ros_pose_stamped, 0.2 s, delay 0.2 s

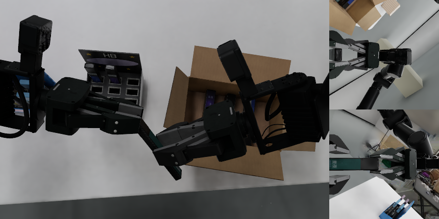R 389 24 289, -23 92 -32, 66 -9 -74, 38. L 430 76 320, -20 -98 -7, -66 9 74, 22. Camera 326 28 803, 24 -1 -97, 0 -100 0
right_pose: {position: {x: 0.3892, y: 0.0241, z: 0.2891}, orientation: {x: -0.729, y: -0.359, z: -0.122, w: 0.569}}
right_gripper: {position: 0.0384}
left_pose: {position: {x: 0.4298, y: 0.0757, z: 0.3199}, orientation: {x: 0.652, y: -0.329, z: 0.177, w: 0.660}}
left_gripper: {position: 0.0225}

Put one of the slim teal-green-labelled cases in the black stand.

right_pose: {position: {x: 0.3961, y: -0.0032, z: 0.2987}, orientation: {x: -0.728, y: -0.360, z: -0.121, w: 0.570}}
right_gripper: {position: 0.0398}
left_pose: {position: {x: 0.4298, y: 0.0755, z: 0.3200}, orientation: {x: 0.651, y: -0.329, z: 0.177, w: 0.660}}
left_gripper: {position: 0.0101}
